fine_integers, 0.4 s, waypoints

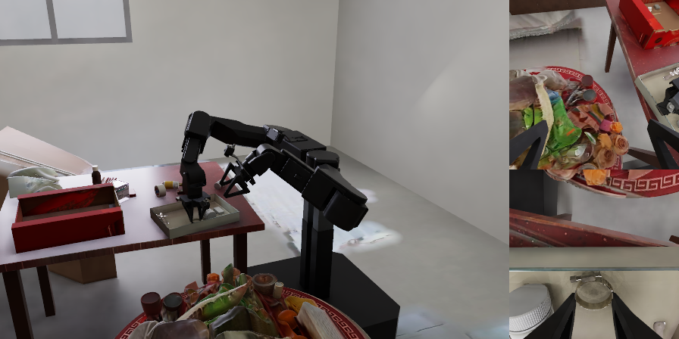R 556 47 46, 1 1 -100, 98 18 1, 36. L 511 291 256, 78 -14 -61, -17 -98 0, 99. Base. Camera 901 1557 803, -34 -88 -34, -93 36 0
55608,4669,4598,20147,24078,166,3563,51143,29052,25637,27447,-2410,13461,9922,0,0,0

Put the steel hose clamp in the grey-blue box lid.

55422,4545,3387,20147,24078,166,5079,51139,29022,25595,27381,-2550,13555,9920,-1,-2,13
